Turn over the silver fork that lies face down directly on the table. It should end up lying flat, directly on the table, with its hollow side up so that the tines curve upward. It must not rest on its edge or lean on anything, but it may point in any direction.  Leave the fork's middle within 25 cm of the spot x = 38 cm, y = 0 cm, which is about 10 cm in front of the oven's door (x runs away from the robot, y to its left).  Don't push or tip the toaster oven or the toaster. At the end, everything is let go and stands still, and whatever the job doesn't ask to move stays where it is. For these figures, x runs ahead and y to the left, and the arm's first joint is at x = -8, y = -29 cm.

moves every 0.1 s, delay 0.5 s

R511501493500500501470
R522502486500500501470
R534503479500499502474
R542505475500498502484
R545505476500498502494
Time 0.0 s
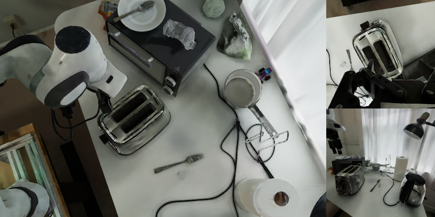C577 R461735313503600494478507597084e378639233

R547506478
R548506479500498501500
R547506480
R547508480500497501500
R548509480500497501500
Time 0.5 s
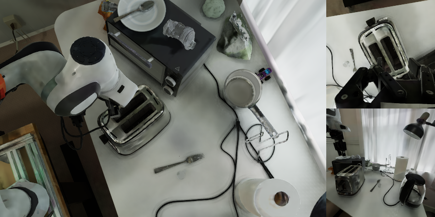C577 R470737305500600494479506598055e381639234

R547510480500497502500
R548511480
R549513479500498502500
R548513480
R548515480500497501500
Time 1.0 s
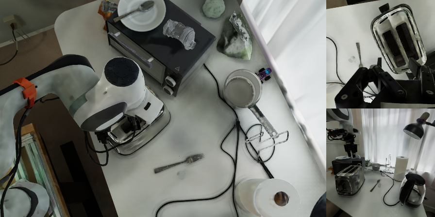C577 R484741296498600494478505597055e390639236

R548516480500497501500
R546517480500497501500
R546519480500497502500
R546521480500497502500
R545522481
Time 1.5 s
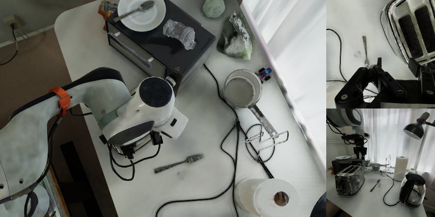C577 R498746287494600495477504597055e401641237

R545525481500498502500
R544528482500497502500
R542528483500497502500
R540532484500497502500
R537534485500497502500
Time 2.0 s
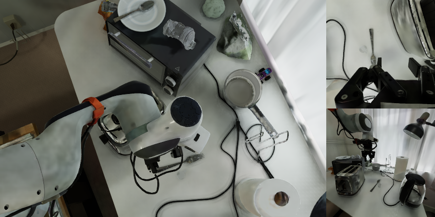C577 R511754279491599495475502597055e413645239

R534534487500497501500
R528525491
R523522494499498500500
R518518496499498500500
R516516497
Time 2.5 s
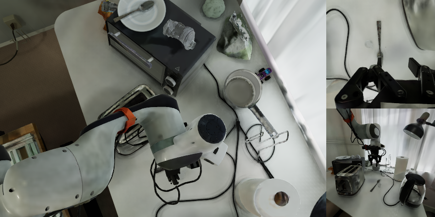C577 R522766272486599496474501597055e425651240

R515515496500498500500
R514513496
R514511495
R513509496
R513508496500498499500
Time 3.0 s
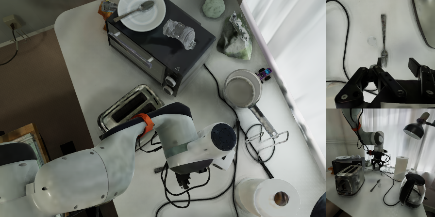C577 R526776270484599495473500596055e434657241

R512508497
R512507497
R512504497
R511502497
R511499497
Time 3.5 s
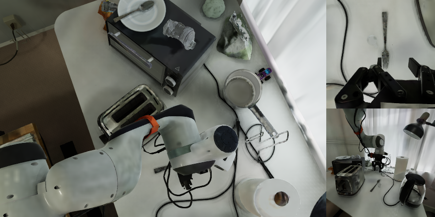C577 R527781269483598496473500596055e437660241

R511498497
R510498496
R510499496
R508499497
R506500498
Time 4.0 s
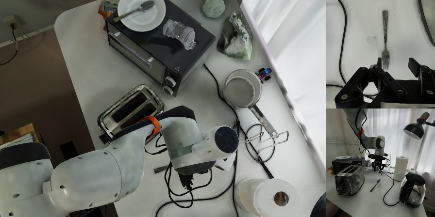C577 R528783269482598496473499596055e438661241

R503501499
hold
hold
hold
hold
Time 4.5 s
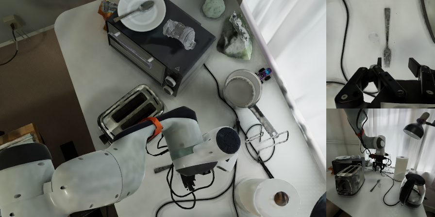C577 R530783268484599495472500596055e438661241

hold
R500511500
R500523500500499501500
R500537499
R500547498
R501542498
R501540498
R502534499
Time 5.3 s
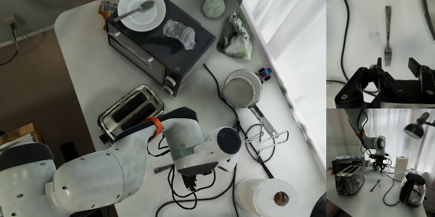C577 R531784268484599495471500596055e440663241

R502530499
R502523499
R502520499
R502516499
R502514499
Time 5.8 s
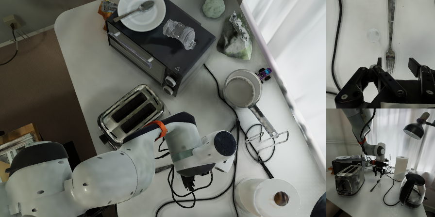C577 R530800268483598495470500595055e445669242

R502512499
R502511499
R502510500
R501510500
R501510500
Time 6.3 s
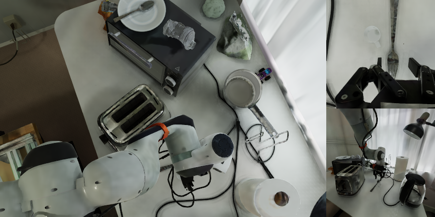C577 R530808268483598495470499595055e448673243

R501507499
R501504499
R501502499
hold
hold
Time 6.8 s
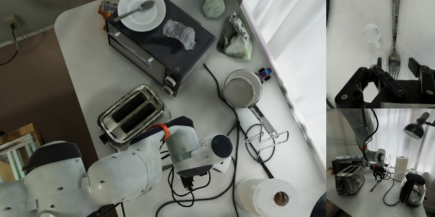C577 R530812268483598495470499595055e450675243

R501500499499500500460
R500500500499500500460
R500500500500500500460
R499500501500500500460
R499500501500500500468
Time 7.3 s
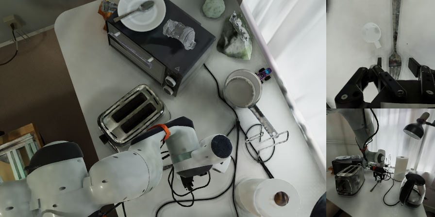C577 R531813268483598495470499595055e450676243

R499500501500500500475
R499500501500500500475
R499500501500500500475
hold
hold
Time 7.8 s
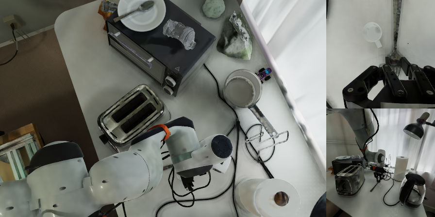C577 R531813267483598495470500595025e450676243

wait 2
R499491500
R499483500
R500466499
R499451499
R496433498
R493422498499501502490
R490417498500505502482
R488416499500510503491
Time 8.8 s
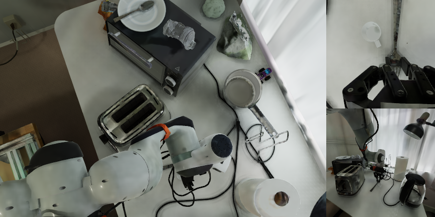C577 R531812268484599495470500595025e449675243

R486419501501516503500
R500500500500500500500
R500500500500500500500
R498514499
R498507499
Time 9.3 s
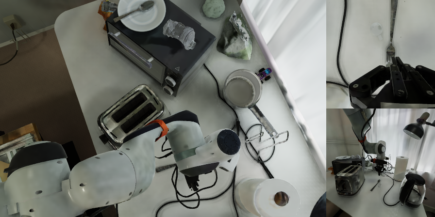C577 R534787268486599495472501596000e443667242

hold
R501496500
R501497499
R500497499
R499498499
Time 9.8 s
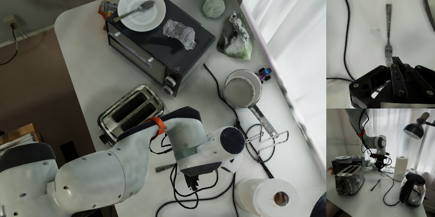C577 R534782268485599495475501597000e440663241

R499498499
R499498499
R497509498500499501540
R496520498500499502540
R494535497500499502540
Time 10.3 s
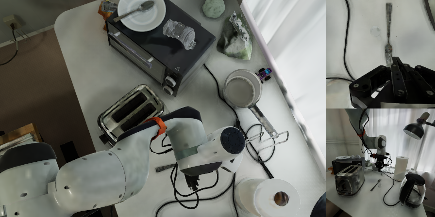C577 R534782268486599495475501597000e440663241

R494545497501498502540
R496542497501498502533
R497539498501499501524
R499533499501499501516
R499528499501499500506
R499525499
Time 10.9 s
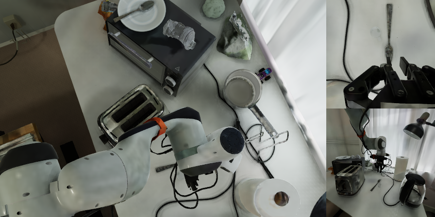C577 R533787268484599495475501597030e441665242

R500522499
R500519499
R500518499
R500517499
R500517498
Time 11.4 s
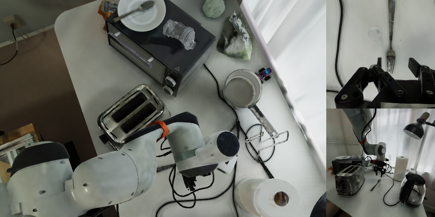C577 R532798267483598495475501597055e445669242

R500517498
R500514498
R500511499
R500509499
R501507499
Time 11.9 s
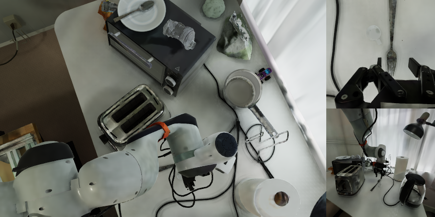C577 R532802267483598495474501597055e447671242

R500506499
R500504499
R500502499
hold
hold
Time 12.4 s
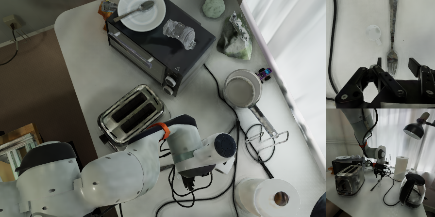C577 R532805267483599495474500597055e448672242

hold
hold
R500505502500499501500
R501510502
R502514502
